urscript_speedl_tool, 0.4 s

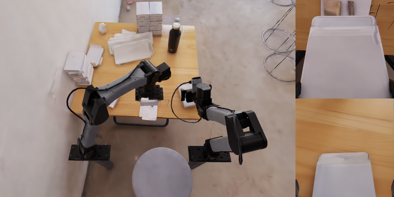R 230 874 521, -16 54 82, 98 0 19, 98. L -4 800 417, -1 100 1, 100 1 2, 86. Camera 956, -1 88 47, 100 1 0

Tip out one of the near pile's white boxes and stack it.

speedl(in_tool([-0.008, -0.002, -0.013, 0.01, 0.02, -0.01]), a=5) # right
rq_move(0) # right
speedl(in_tool([0.064, 0.010, 0.028, -0.03, 0.28, 0.01]), a=5) # left
rq_move(37) # left
